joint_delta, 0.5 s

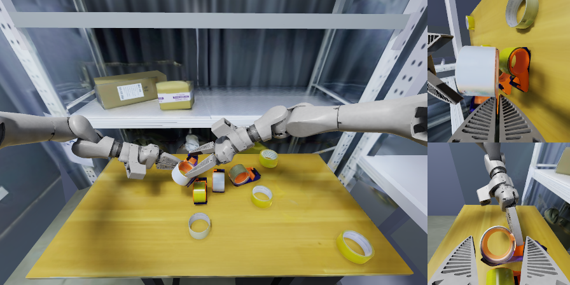R joints 41 -43 -113 -92 69 -3 36, 527 113 217, 2 84 -54, 100 -1 2, 104. L joints -41 52 127 -58 50 -50 44, 587 163 150, 24 -82 -51, 2 53 -85, 4. Base. Camera 51 28 649, 82 0 -58, 1 -100 0

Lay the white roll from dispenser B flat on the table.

R510509486496509503488501 L500500500500500500500496 B500500500
